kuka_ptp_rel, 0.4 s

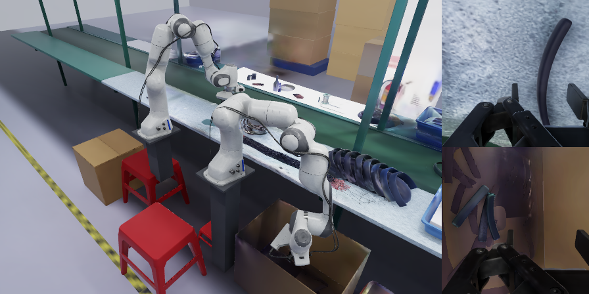R joints -77 81 -12 -96 72 139 -63, 47 -716 405, 43 24 -87, 90 -4 43, 70. L joints -34 17 7 -142 -7 160 -35, 425 92 767, 1 -1 -100, -21 98 -1, 57. Camera -917 -1127 1675, 60 59 -54, 70 -71 0

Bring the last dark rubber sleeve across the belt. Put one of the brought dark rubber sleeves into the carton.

R: PTP_REL {A1 5.26, A2 -15.37, A3 -6.30, A4 -12.35, A5 -6.77, A6 -5.26, A7 4.75}
R: GRIP(69.7)
L: PTP_REL {A1 3.91, A2 -10.10, A3 4.37, A4 -1.47, A5 3.85, A6 -8.63, A7 6.74}
L: GRIP(70.3)
